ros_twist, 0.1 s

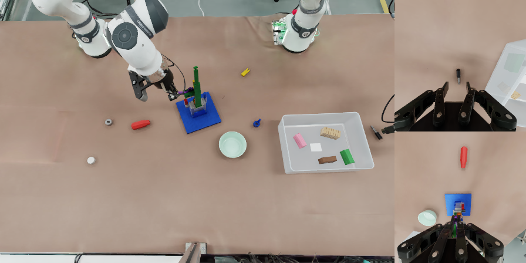R 418 -63 231, -8 25 -97, -93 -36 -1, 8. L 519 817 82, -15 -5 -99, 30 -95 1, 50. Camera 871 50 1022, -35 -4 -94, 0 100 -4

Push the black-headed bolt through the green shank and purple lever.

right_twist: {linear: {x: 0.000, y: 0.000, z: 0.000}, angular: {x: 0.00, y: 0.00, z: 0.00}}
right_gripper: {position: 0.000}
left_twist: {linear: {x: 0.020, y: 0.004, z: -0.102}, angular: {x: 0.00, y: 0.01, z: 0.05}}
left_gripper: {position: 0.050}
